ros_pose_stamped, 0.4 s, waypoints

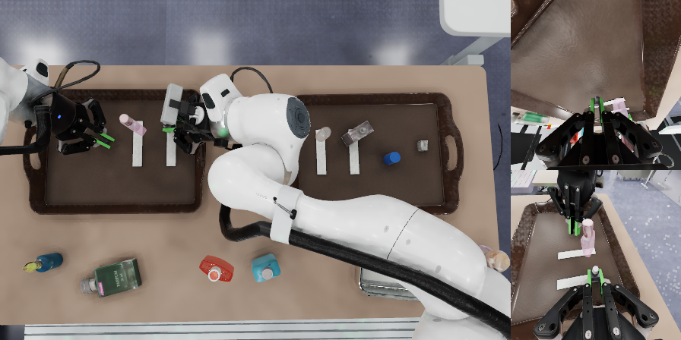R 648 183 37, 10 79 -61, 99 -13 -1, 18. L 614 330 35, -23 -40 -89, 87 -49 0, 13. Camera 465 13 854, 10 -3 -99, 0 -100 3
right_pose: {position: {x: 0.6475, y: 0.1830, z: 0.0368}, orientation: {x: -0.677, y: -0.589, z: -0.330, w: 0.294}}
right_gripper: {position: 0.0180}
left_pose: {position: {x: 0.6135, y: 0.3297, z: 0.0355}, orientation: {x: 0.839, y: 0.489, z: -0.205, w: 0.118}}
left_gripper: {position: 0.0127}

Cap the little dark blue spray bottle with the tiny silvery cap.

right_pose: {position: {x: 0.6476, y: 0.1830, z: 0.0367}, orientation: {x: -0.677, y: -0.589, z: -0.330, w: 0.294}}
right_gripper: {position: 0.0002}
left_pose: {position: {x: 0.6205, y: 0.2968, z: 0.1175}, orientation: {x: 0.825, y: 0.513, z: -0.203, w: 0.122}}
left_gripper: {position: 0.0000}
